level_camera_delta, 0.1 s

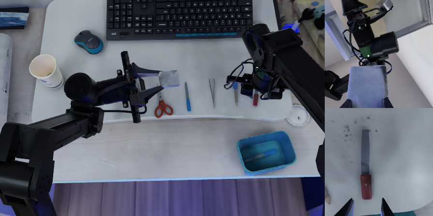R 185 828 395, 3 100 6, 98 -1 -20, 28. L -54 705 386, 98 -11 14, -17 -31 94, 29. Camera 864, -7 91 41, 100 8 0

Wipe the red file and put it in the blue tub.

R500507501500500501501 L500500500500500500471
